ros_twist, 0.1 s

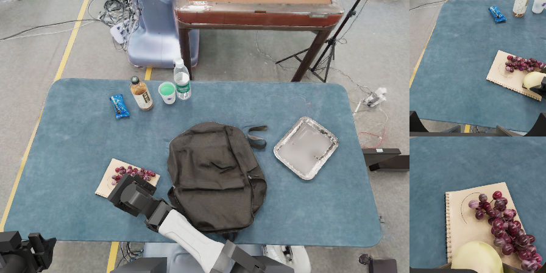R 319 239 46, 40 65 -64, 85 -52 0, 63. L 174 417 237, 72 9 -69, 6 -100 -7, 50. Camera 206 -7 878, 38 -1 -92, -2 -100 0

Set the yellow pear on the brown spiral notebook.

right_twist: {linear: {x: 0.009, y: -0.002, z: -0.002}, angular: {x: 0.01, y: -0.03, z: -0.01}}
right_gripper: {position: 0.057}
left_twist: {linear: {x: 0.000, y: 0.000, z: 0.000}, angular: {x: 0.00, y: 0.00, z: 0.00}}
left_gripper: {position: 0.050}
